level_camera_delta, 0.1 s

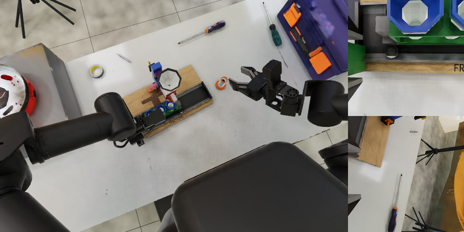R 236 702 288, -57 53 62, 74 0 68, 59. L -153 836 78, -3 100 -2, 48 0 -88, 53. Camera 893, 0 98 19, 100 0 0

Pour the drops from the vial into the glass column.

R500500500500500500501 L500500500500500500505
